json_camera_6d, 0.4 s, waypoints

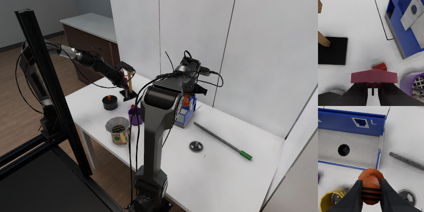R 127 -51 910, 8 41 91, 93 30 -21, 22. L -181 -105 1101, 46 43 77, 63 46 -63, 14. Camera 764, 0 -78 -63
{"right": {"position": [0.127, -0.051, 0.910], "rotation": [0.361, -0.862, 0.355, 0.930, 0.302, -0.212], "gripper": 0.022}, "left": {"position": [-0.181, -0.105, 1.101], "rotation": [0.628, -0.776, 0.059, 0.627, 0.459, -0.630], "gripper": 0.014}}

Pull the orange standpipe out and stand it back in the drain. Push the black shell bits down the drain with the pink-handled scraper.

{"right": {"position": [0.085, -0.074, 0.999], "rotation": [0.378, -0.838, 0.393, 0.917, 0.282, -0.280], "gripper": 0.000}, "left": {"position": [-0.209, -0.134, 1.165], "rotation": [0.621, -0.783, -0.043, 0.595, 0.506, -0.625], "gripper": 0.000}}
